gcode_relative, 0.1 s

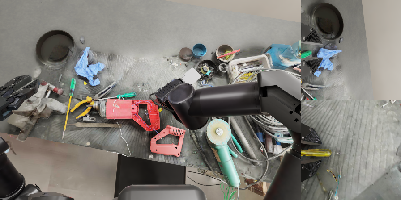R 371 -31 17, 1 0 -100, -70 -72 -1, 30. L 374 439 221, 75 -33 -58, -38 -92 3, 27. Camera 215 24 866, 19 2 -98, 9 -100 0

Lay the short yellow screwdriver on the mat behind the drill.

T1 G91 G1 X0.0 Y0.1 Z0.4 A0.0 B0.0 C0.0 S2.1
T2 G91 G1 X0.0 Y0.0 Z0.0 A0.0 B0.0 C0.0 S26.7
